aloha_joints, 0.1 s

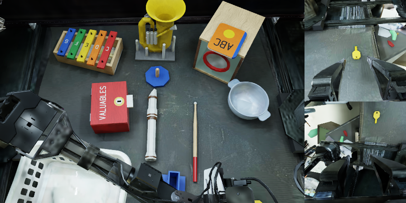R joints 53 -20 15 8 82 53, -260 -322 275, -25 1 -97, 97 2 -25, 41. L joints -26 47 -25 66 26 -78, -230 -200 92, 3 -87 -50, -100 -2 -1, 45. Camera -296 21 770, 45 -1 -89, -2 -100 -1
[-0.446, 0.827, -0.445, 1.157, 0.455, -1.364, 0.74, 0.929, -0.354, 0.261, 0.141, 1.431, 0.928, 0.68]

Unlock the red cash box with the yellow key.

[-0.415, 0.935, -0.555, 1.192, 0.388, -1.376, 0.73, 0.929, -0.354, 0.261, 0.141, 1.431, 0.928, 0.69]
